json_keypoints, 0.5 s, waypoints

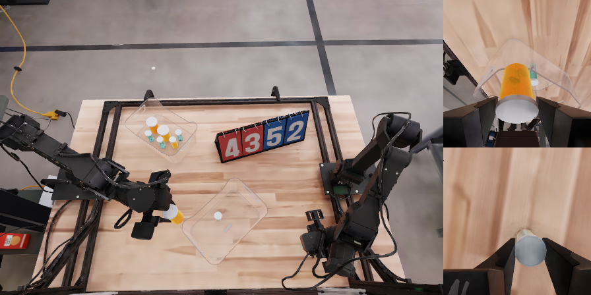R -229 -301 56, -4 29 -96, 99 17 1, 25. L -148 134 185, -15 -54 -83, 98 -17 -6, 45. Camera -311 -26 931, 45 0 -90, -2 -100 -1
{"right": {"points": [-223.2, -335.5, 170.7, -250.9, -304.4, 55.9, -206.4, -296.8, 56.2]}, "left": {"points": [-130.2, 199.1, 283.8, -116.4, 128.2, 182.6, -180.1, 139.4, 186.8]}}

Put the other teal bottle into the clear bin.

{"right": {"points": [-223.1, -335.6, 170.6, -238.5, -302.2, 56.0, -218.8, -298.8, 56.0]}, "left": {"points": [-130.9, 46.8, 276.7, -138.6, -20.7, 177.3, -158.0, -15.9, 177.6]}}
